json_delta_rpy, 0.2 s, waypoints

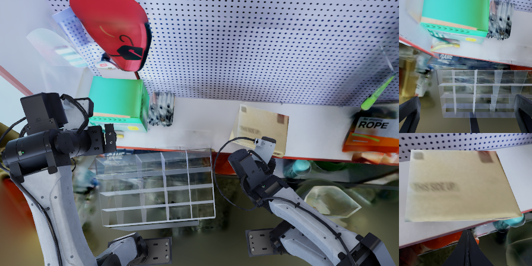R 273 -194 516, 71 -36 -60, -41 -91 5, 0. L 282 280 718, 47 1 -88, 3 -100 1, 98. Camera 12 15 1300, 41 -1 -91, -8 -100 -2

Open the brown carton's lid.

{"right": {"position": {"x": -0.4, "y": -2.2, "z": -7.0}, "rotation": {"roll": -0.2, "pitch": -5.2, "yaw": -4.0}}}
